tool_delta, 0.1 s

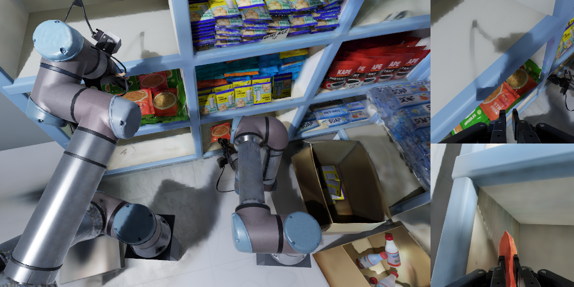R 24 1293 735, -41 37 84, -16 -93 33, 13. L -293 595 544, 1 88 47, 85 24 -47, 12. Camera 1346, 0 87 49, 100 0 0

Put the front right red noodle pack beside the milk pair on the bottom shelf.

R498497502500501500487 L500500500500500500499
